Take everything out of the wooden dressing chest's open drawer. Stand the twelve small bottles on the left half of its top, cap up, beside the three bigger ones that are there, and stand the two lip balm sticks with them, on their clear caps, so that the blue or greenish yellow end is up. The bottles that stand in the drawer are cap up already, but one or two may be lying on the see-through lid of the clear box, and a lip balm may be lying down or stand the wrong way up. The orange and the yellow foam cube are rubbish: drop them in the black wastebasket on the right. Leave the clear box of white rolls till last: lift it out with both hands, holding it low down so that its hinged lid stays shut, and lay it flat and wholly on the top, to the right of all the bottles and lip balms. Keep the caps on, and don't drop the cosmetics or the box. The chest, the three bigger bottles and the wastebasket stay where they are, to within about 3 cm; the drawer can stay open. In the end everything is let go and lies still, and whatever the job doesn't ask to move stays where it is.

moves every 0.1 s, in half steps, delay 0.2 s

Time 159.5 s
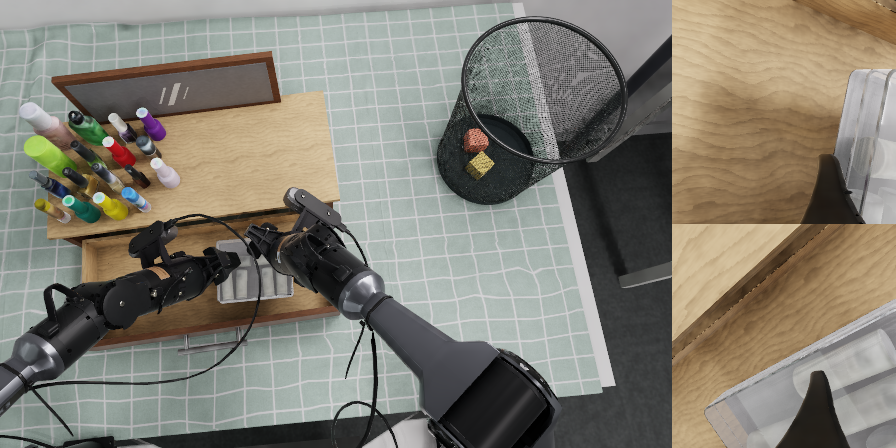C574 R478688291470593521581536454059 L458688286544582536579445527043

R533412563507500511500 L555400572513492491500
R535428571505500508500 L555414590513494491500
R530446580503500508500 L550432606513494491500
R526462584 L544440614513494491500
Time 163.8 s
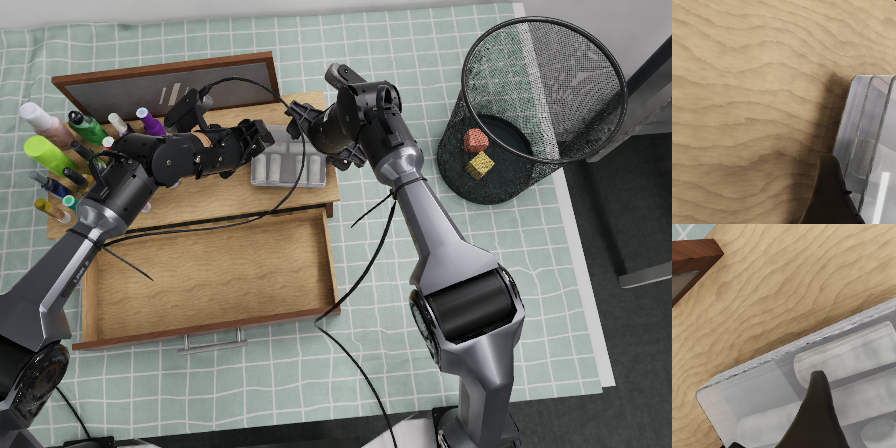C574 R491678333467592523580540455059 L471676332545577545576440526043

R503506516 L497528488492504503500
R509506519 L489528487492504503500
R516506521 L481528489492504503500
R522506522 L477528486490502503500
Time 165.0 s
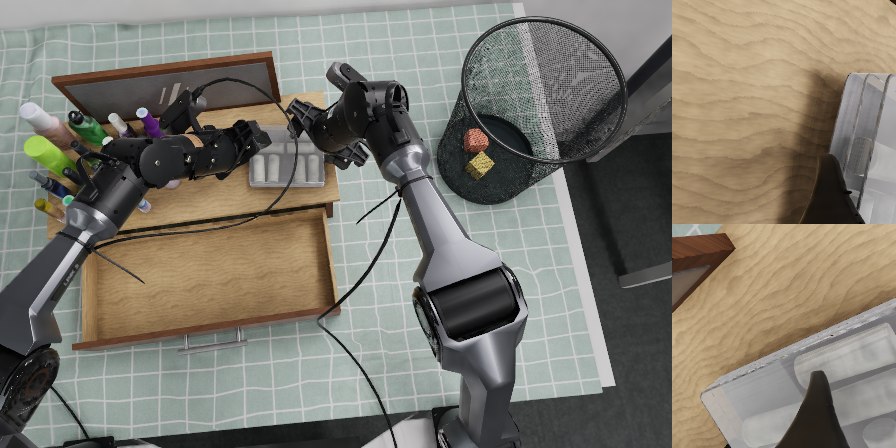C574 R490677334462590522578544456059 L470673331549575545574437524043

R543498519505504492500 L464532493489500511500
R543498519505504490500 L464532493489500511500
R543498519503504490500 L464532493489500511500
R539498517503504492500 L468528496491500509500
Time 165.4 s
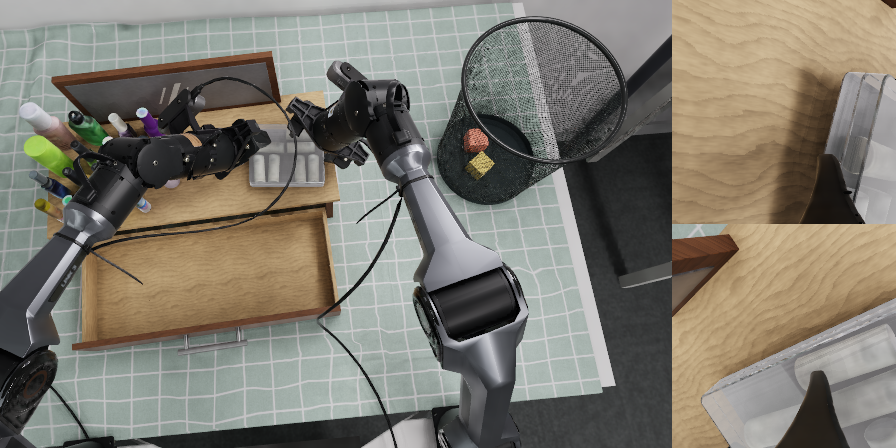C574 R490677334461590522578544456059 L470673330549575544574437524043

R531502510503502492500 L474524498493500508500
R518506503 L482518501496500506500
R508506501 L492512499
R502506498 L498508500
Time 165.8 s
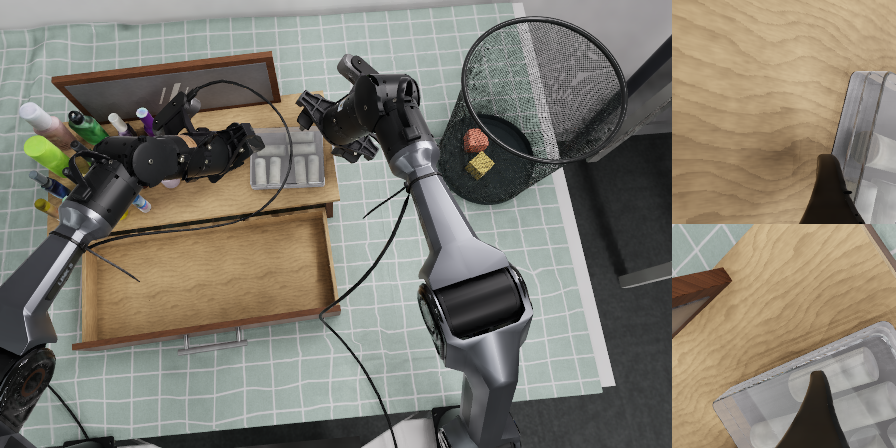C574 R495676336464590524578543455059 L467676330546578542576441526043

R500504498 L500506500
R500504498 L502506500
hold
hold
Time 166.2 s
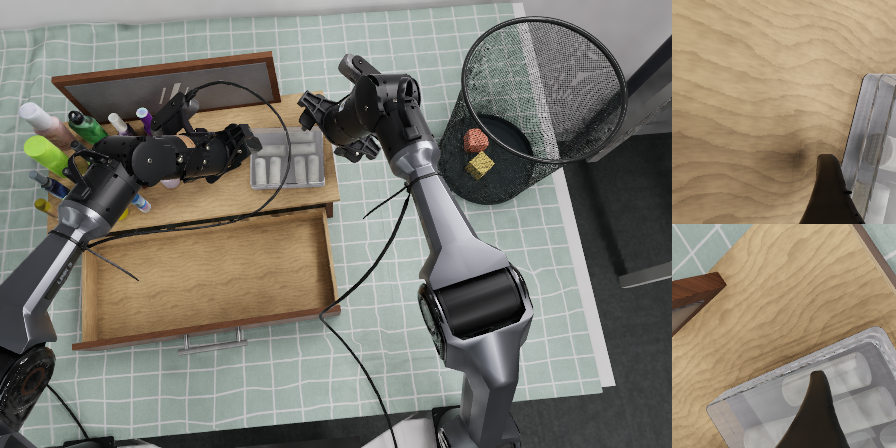C574 R495676336465590524579543455059 L466676330546579541577442527043

hold
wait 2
R504474496 L500470500
R509446493 L498440500504500498500
R532428472510494497500 L473414482512500503500
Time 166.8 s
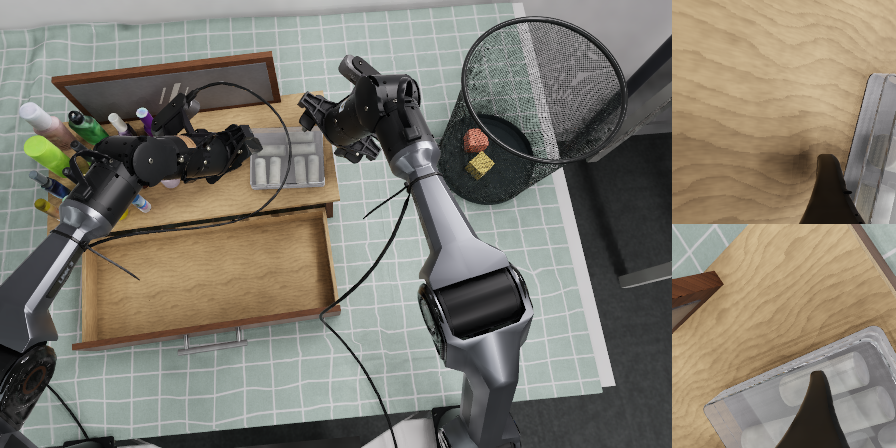C574 R495677336465591524579542455059 L466676330546579541577442526043

R552420454519490493500 L447396464520500505500
R582436428529482486500 L408396441525500512504
R599456411534474478500 L381410425527502520500
R612474402540468469506 L364432416528504528509
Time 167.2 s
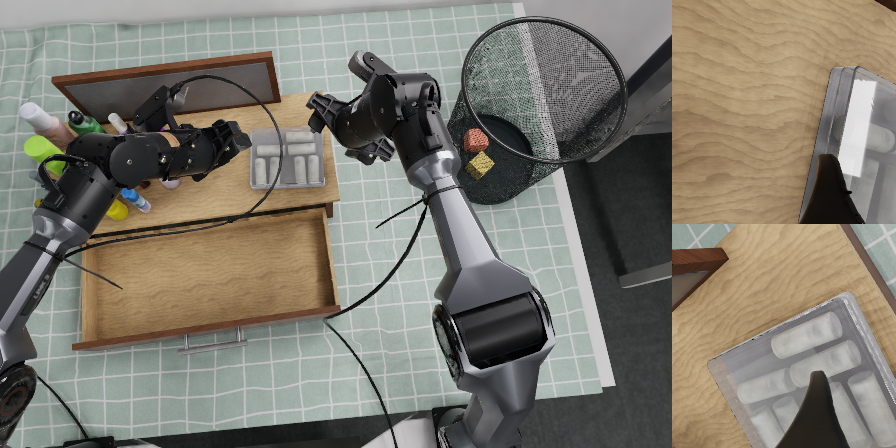C574 R502665328466590527583542463059 L459663325544577546579443521045

R614482400547462463507 L360446413530504532507
R614488400551462458507 L356460413531502536510
R614490400553464456500 L356468413533500539507
R616490402556474454500 L354480411531498540510
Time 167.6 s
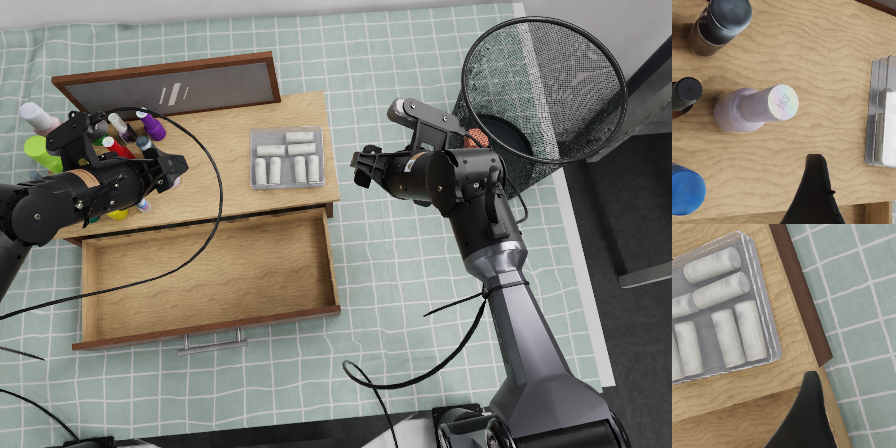C574 R521661309476588541594531489067 L437654309532577555588455512056

R616490402554482454500 L354488411529496542507
R596490419545496461500 L354500411523490544508
R579490436538504469500 L354508411521486544505
R547490467523506484500 L356518413513478541500
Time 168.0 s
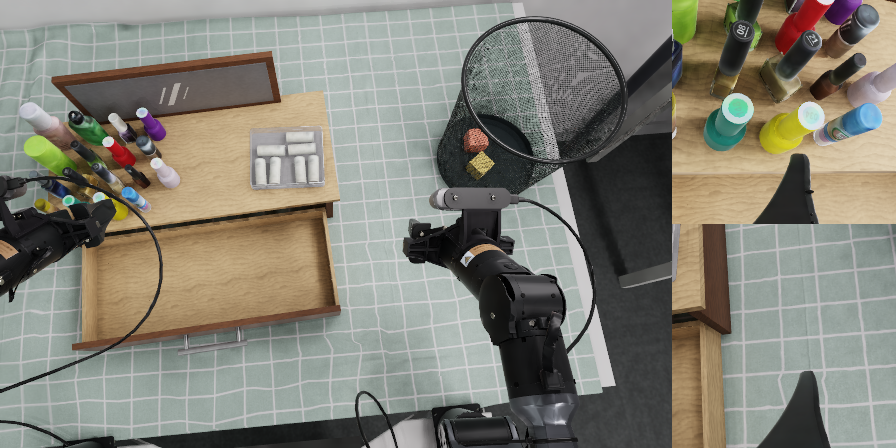C574 R540661290490578562599508507068 L412653294513574566596475509068

R523490492515502491500 L358524413509472539500
R508490505508500497500 L381526427504470528500
R503494508 L402524440500472522500
R502494506 L442510468501482512500
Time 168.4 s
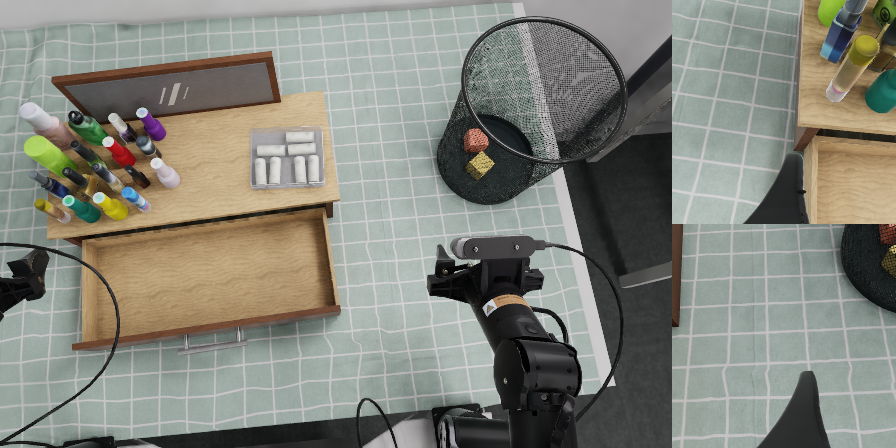C574 R546660285497572569600499506068 L389658279488572569597495522070

R502494506 L473500486504492506500
R500494506 L490492499506498504500
R500496504 L496492502506498502500
L498492502506498500500
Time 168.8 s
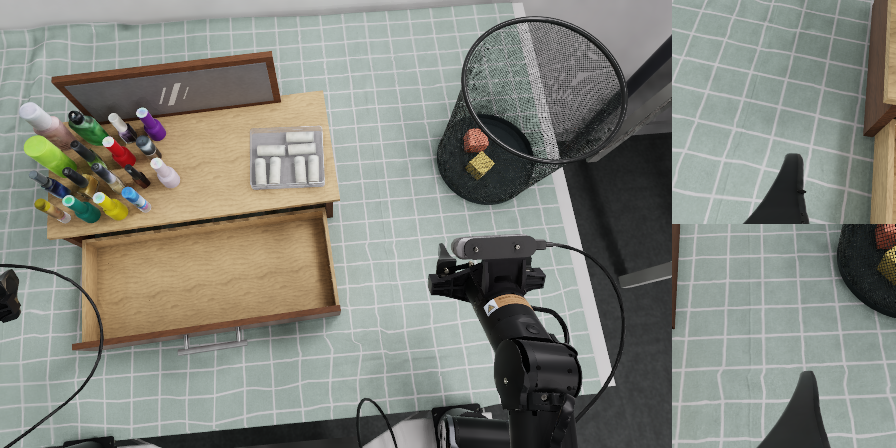C574 R546660286497571570600499506068 L382660274480572566596501528070

L498492502
L500494502
L500496502
hold
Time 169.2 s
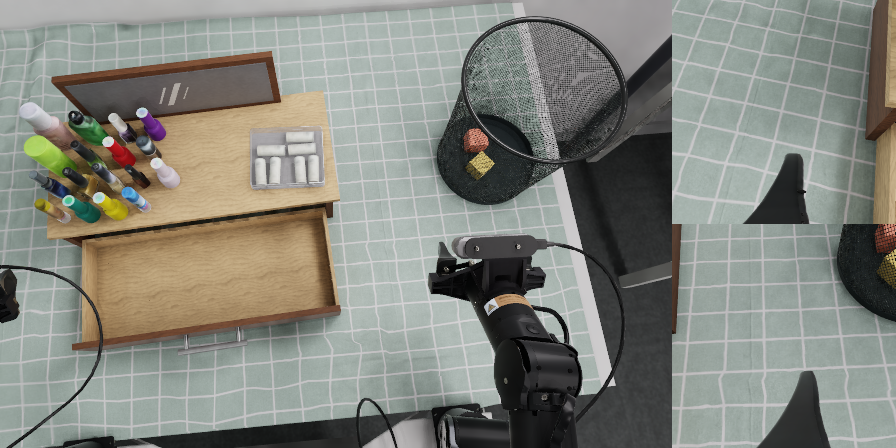C574 R546659286497571571600499505068 L381660274479571568596501529070

hold
hold
hold
hold
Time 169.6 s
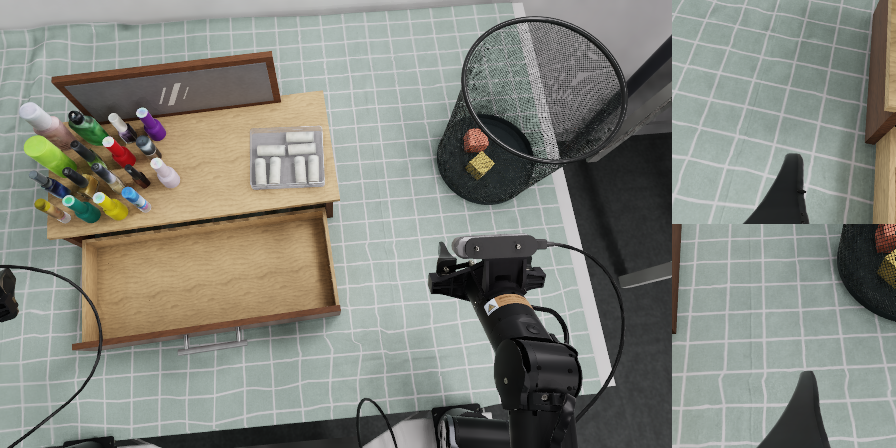C574 R546659286497571571600499505068 L381659275479570568596500529070

hold
hold
hold
hold
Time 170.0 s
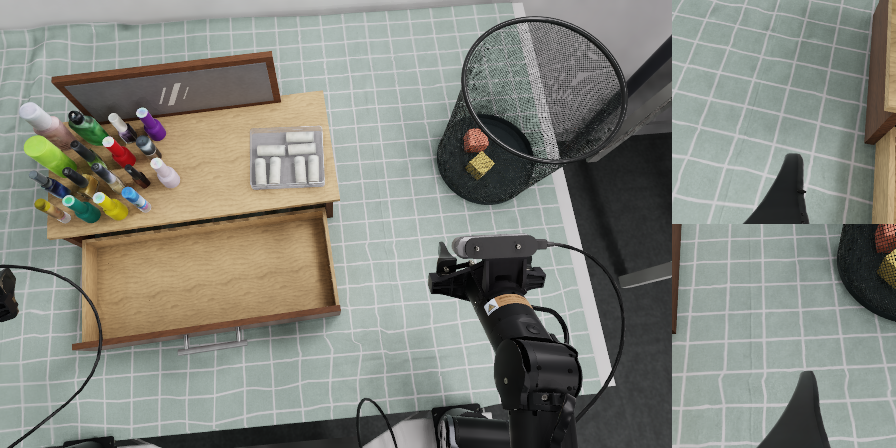C574 R546659286497571571600499505068 L381659275479570568596500529070

hold
hold
hold
hold
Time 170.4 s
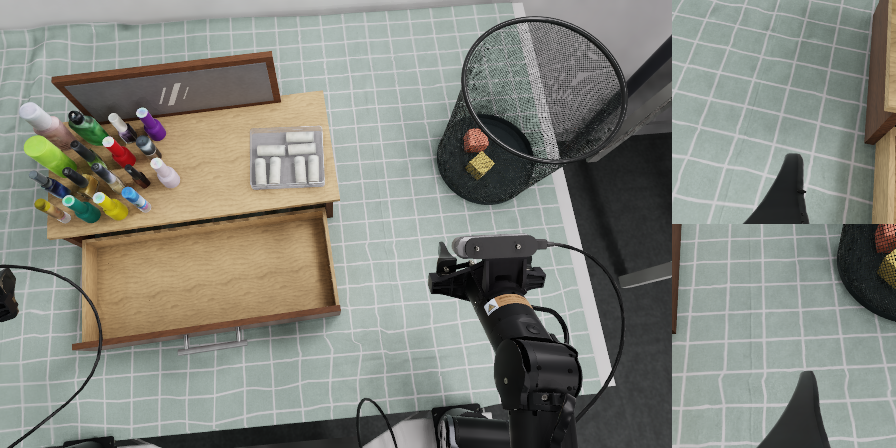C574 R546659286497571571600499505068 L381659275479570568596500529070

hold
hold
hold
hold
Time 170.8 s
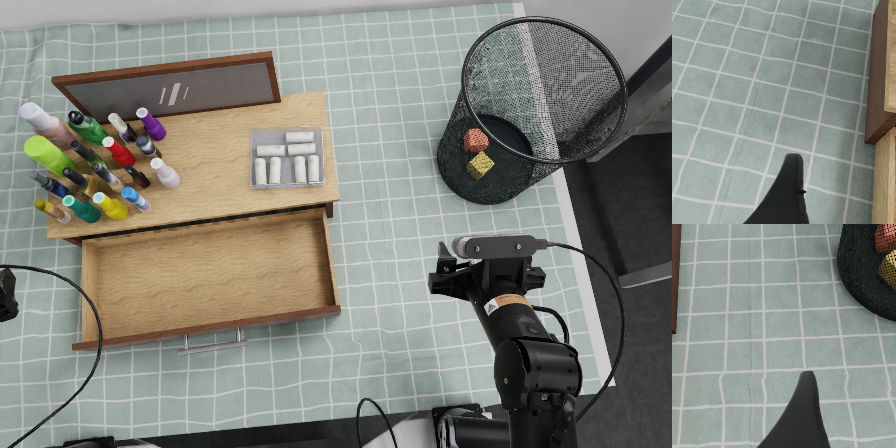C574 R546659286497571571600499505068 L381659275479570568596500529070

done
